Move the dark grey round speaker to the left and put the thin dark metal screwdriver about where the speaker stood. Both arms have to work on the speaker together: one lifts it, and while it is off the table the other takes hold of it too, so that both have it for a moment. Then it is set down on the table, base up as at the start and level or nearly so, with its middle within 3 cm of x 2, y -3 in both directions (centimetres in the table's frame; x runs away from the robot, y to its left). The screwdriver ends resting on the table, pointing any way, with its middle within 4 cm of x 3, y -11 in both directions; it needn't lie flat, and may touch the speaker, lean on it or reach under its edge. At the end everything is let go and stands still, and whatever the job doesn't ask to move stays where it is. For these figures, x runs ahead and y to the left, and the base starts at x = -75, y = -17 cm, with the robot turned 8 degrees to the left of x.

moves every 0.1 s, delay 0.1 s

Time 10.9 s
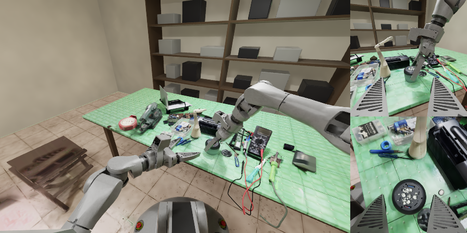C531 R553646408477592531580500559119e600562310 L517622382573528562565500424119e421599250 E500530

R496502504500500500495
R499499501500500500492
R501499501500500500492
R501499501500500500492
R500499501500500500492
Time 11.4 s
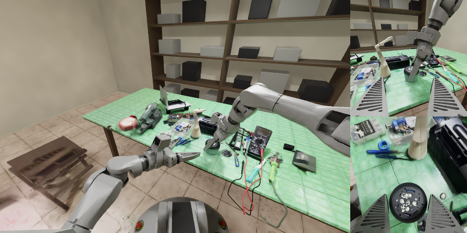C531 R552648409478592531581500559103e597562312 L517622382573528563565500424119e421599250 E500530

R500500500500500500492
R500500500500500500492
R501500500500500500492
R501500500500500500492
R500500500500500500495
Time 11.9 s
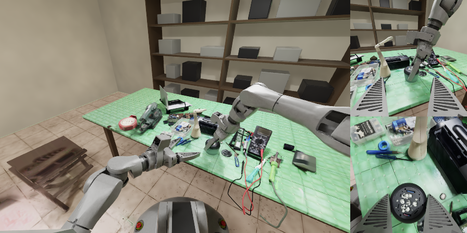C531 R552648409477592531581500559093e597562312 L517622382573528563565500424119e421599250 E500530

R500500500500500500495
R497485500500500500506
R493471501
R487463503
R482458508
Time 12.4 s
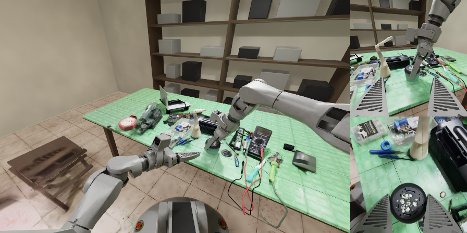C531 R550642408479593529580500559093e597560314 L517622382573528563565500424119e421599250 E500530

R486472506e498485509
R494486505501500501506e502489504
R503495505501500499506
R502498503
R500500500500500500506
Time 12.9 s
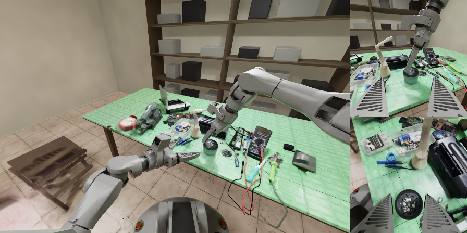C531 R547634410478593531580500560084e596556316 L517622382573528563565500424119e421599250 E500530

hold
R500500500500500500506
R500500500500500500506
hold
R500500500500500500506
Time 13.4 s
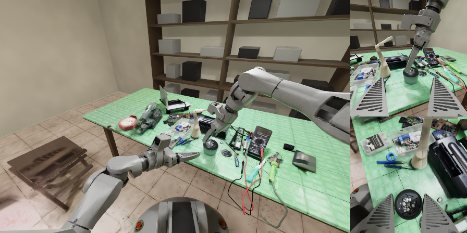C531 R547634410478593531580499560076e596556316 L517622382573528563565500424119e421599250 E500530

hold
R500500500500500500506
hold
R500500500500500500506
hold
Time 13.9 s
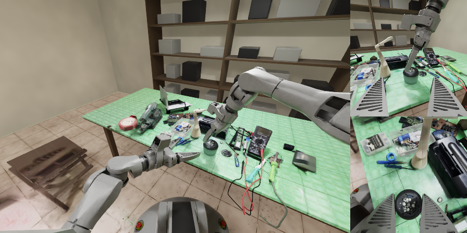C531 R547634410478593531580499560069e596556316 L517622382573528563565500424119e421599250 E500530

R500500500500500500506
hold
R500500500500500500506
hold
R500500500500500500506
